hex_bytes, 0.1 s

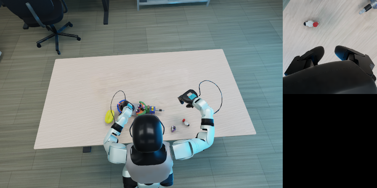R 254 931 424, 0 100 0, -75 0 66, 21, tips -11 68 125, -10 96 123, -47 42 56. L -141 1039 396, -48 83 -27, 41 48 77, 88, tips 18 30 126, 20 135 130, 46 40 54. Camera 1105, -2 88 47, 100 2 0

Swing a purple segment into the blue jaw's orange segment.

800800800800800800BA880080080080080080080080080080E7E88108008008000A0800800800800800800800800800
